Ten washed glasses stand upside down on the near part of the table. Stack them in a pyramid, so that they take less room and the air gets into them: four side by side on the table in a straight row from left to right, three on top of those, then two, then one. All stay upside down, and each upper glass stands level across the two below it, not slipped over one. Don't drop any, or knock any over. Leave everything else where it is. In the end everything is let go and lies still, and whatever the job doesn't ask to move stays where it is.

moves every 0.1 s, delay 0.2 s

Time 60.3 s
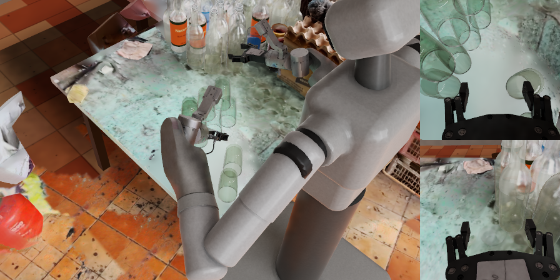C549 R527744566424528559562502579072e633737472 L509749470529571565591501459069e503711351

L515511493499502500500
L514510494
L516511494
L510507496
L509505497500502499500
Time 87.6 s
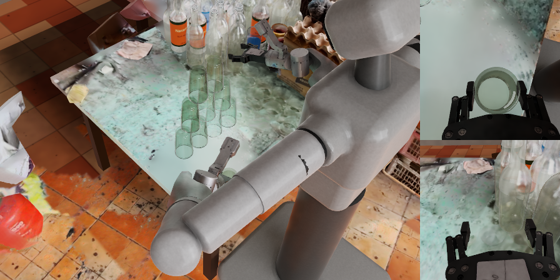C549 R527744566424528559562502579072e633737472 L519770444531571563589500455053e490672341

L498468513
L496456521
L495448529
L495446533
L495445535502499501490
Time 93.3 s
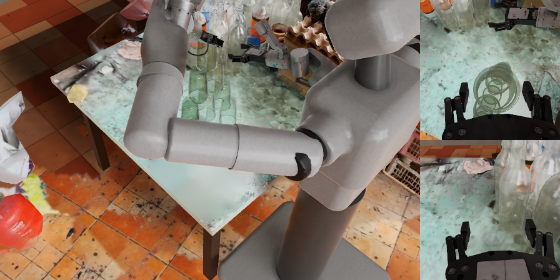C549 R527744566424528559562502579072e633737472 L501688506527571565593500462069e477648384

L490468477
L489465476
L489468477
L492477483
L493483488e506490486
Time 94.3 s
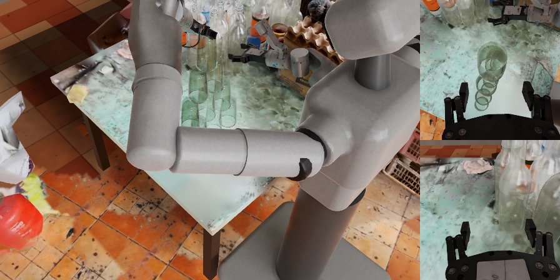C549 R527744566424528559562502579072e633737472 L496671493526571565593500462069e479642373

hold
hold
hold
hold
hold
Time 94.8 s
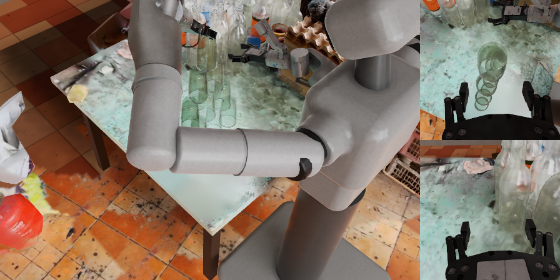C549 R527744566424528559562502579072e633737472 L496671493526571565593500462069e479642373

hold
hold
hold
hold
hold
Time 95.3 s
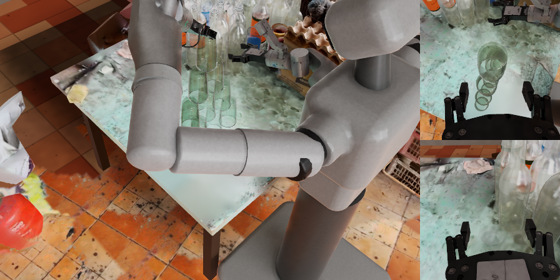C549 R527744566424528559562502579072e633737472 L495671493526571565593500462069e479642373

done
